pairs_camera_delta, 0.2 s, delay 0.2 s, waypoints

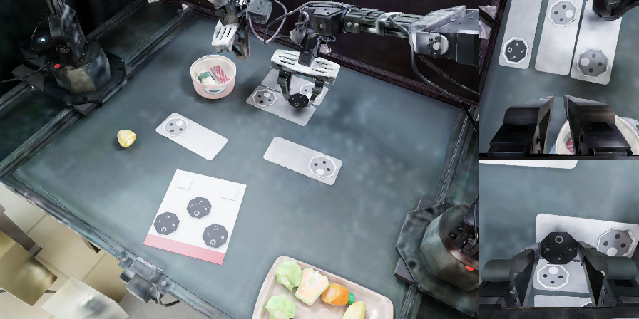R 143 -147 896, 0 60 80, -92 -32 24, 46. L 16 -263 938, 43 52 74, -30 85 -43, 10. Camera 683, 0 -59 -81

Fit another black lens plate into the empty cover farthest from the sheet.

R: position x=+34 y=-42 z=+35 rotation rx=+0.5 ry=+0.7 rz=+1.9 grip=-4 | L: position x=+53 y=+8 z=+22 rotation rx=-2.8 ry=-2.4 rz=-5.5 grip=-1
